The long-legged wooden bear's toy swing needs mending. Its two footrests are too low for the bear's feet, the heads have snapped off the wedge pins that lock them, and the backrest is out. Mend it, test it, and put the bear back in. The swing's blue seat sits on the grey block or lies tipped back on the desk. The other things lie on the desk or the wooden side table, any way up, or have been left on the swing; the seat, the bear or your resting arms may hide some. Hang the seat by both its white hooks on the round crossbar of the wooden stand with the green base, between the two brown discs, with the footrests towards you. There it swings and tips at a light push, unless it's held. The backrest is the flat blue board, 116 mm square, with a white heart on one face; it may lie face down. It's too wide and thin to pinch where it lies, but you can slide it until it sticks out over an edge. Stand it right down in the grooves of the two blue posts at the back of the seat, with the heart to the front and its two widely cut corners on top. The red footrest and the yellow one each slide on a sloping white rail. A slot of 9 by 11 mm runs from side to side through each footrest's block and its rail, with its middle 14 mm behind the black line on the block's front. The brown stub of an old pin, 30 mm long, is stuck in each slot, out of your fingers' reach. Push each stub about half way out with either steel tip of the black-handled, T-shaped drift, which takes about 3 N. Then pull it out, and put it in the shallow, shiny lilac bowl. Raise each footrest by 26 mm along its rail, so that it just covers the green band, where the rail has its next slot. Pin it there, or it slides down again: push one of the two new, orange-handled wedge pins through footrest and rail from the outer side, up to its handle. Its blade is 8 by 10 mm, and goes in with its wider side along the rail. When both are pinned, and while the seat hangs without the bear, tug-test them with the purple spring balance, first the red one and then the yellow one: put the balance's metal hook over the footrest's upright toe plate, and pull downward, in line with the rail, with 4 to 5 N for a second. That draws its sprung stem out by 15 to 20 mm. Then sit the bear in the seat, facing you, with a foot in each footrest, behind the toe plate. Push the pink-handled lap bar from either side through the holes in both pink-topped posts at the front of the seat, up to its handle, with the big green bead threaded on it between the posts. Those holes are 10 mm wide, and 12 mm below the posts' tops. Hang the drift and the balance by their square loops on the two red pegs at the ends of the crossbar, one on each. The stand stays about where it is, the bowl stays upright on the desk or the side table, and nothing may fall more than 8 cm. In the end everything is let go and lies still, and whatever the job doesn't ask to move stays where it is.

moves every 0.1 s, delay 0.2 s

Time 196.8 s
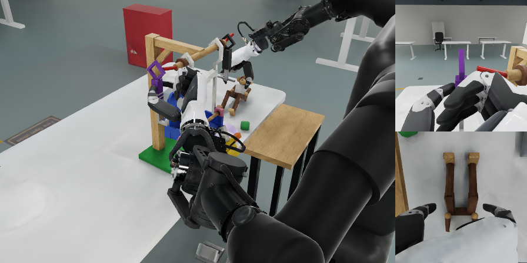C534 R535648551502600502412501547071e604561510 L478588424417499556556501583017e521585313

L510504516
L510503517e503521511
L511503516e504522512
L512507516
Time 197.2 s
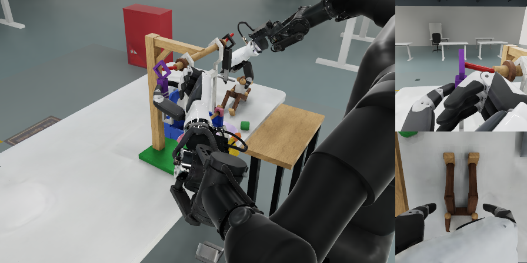C534 R535648551502600502412501547071e604561510 L481588429418497557557502582017e521589316

L507507510
L504505505
L501505502
L500507501
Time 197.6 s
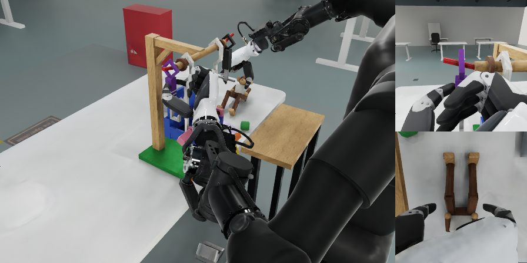C534 R535648551502600502412501547071e604561510 L485591433419497558558501581017e522594319

L499505500
L499503500
hold
hold
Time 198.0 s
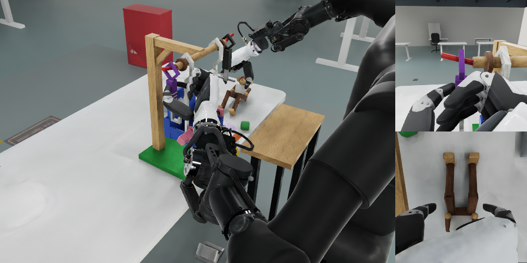C534 R535648551502600502412501547071e604561510 L485592434419497558558501581017e522595320

L499501499500500500527
L499501499500500500527
L500501500500499500515
L500501500500500500505
hold
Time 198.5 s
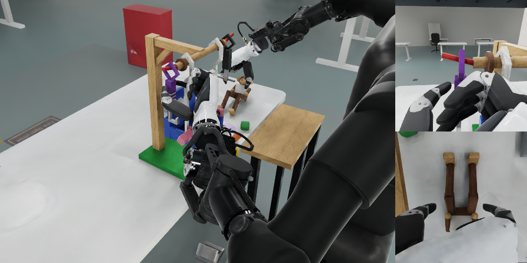C534 R535648551502600502412501547071e604561510 L485593433418497557557501582030e522595320

hold
hold
R500509500 L509500493
R500519500 L518500486
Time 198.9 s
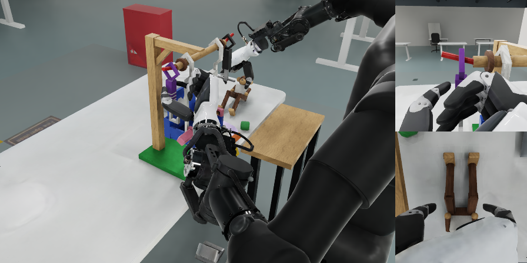C534 R535648551502600502412501547071e604562510 L485593434419497558558501581030e523595319

R501522499 L520503482498500503500
R500520499 L517505481497501507500
R499514499 L509509482495502516500
R499510499 L501514484492502524500e507496490
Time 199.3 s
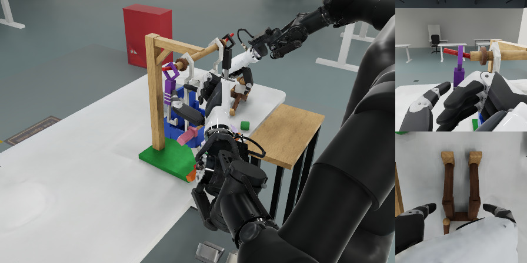C534 R535656551503600502412501547071e602566509 L492593428419494559559505581030e525593314

R499504500500500500460 L496516486492500528500e506500494
R499501500500500500460 L497517489493499529500
R499499500500500500460 L497515492493498530505
R499499500500500500460 L496513493493497530505
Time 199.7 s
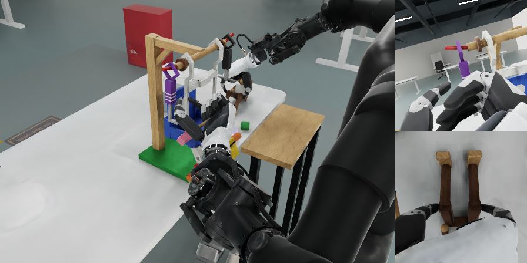C534 R535658551503600502412502547061e601569508 L493598423428469562552536578030e527591311

R499499500500500500460 L496511494494498530505
L496511495494498530500
L496510497494497530500
L497510498494498530500
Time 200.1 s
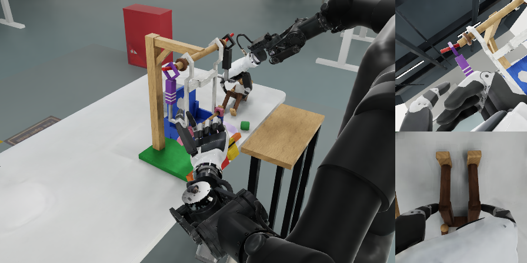C534 R535658551503600502412502547061e601569508 L492604420446446565527562574032e527591311

L497510498495499530500
L496509498495499530500
L496509498495499530500
L497509498495500530500
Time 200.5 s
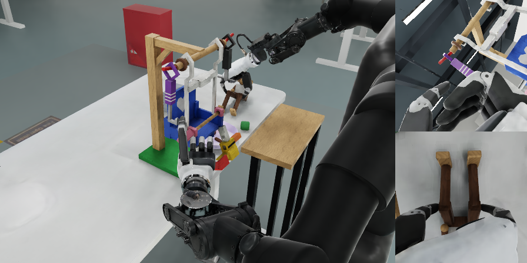C534 R535658551503600502412502547061e601569508 L491608419472433569495573568032e526591312

L497510499495501530505
L497510500495501530505
L496509500495502530500
L496508500494503530500
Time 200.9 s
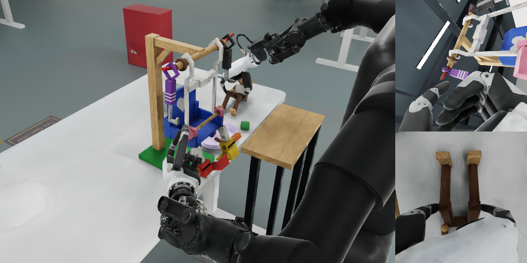C534 R535658551503600502412502547061e601569508 L491613418504434575463569562033e525592314

L495507501494503530500
L495507502495503530500
L495507503494504530500
L495507504494504529500
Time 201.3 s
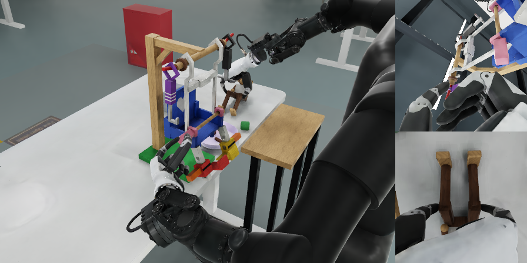C534 R535658551503600502412502547061e601569508 L490617418534450580438552559033e523592315

L494506505493504530500
L494506507492504530500
L494505510492504529500
L494505511491503529500
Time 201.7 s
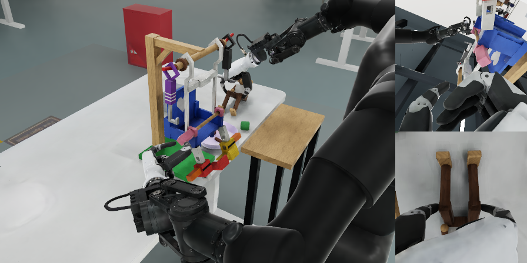C534 R535658551503600502412502547061e601569508 L489622420555480581424529559033e521591317

L494504513491502527500
L495503514491502525500
L496501513493501518500
L497499511496500513500
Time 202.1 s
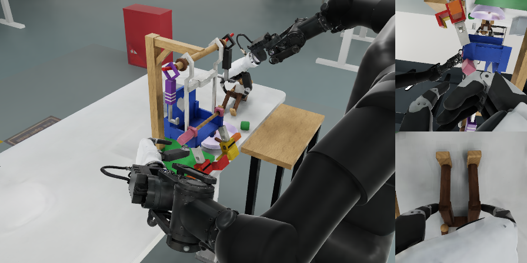C534 R535658551503600502412502547061e601569508 L487625425560515579420506559033e518589319

L498499506498500506500
L501499503
L500499501
hold
